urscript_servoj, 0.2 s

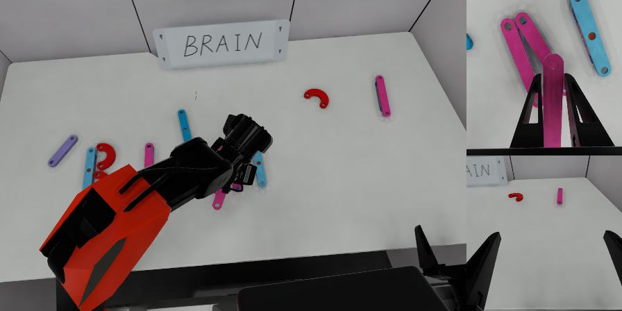R joints -2 -1 -1 3 -1 3, 123 -348 143, 100 0 -2, 0 -100 -2, 102. L joints -47 121 -87 33 13 -25, 315 33 74, 43 -17 -89, -39 -92 -1, 21. Camera 61 52 712, 40 -4 -91, -10 -99 0
servoj([-0.0301, -0.0120, -0.0115, 0.0528, -0.0168, 0.0527]) # right
rq_move(1) # right
servoj([-0.8276, 2.1160, -1.5266, 0.5751, 0.2296, -0.4322]) # left
rq_move(203) # left

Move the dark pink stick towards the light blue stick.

servoj([-0.9695, 2.2236, -1.6710, 0.6221, 0.2505, -0.4963]) # left
rq_move(231) # left
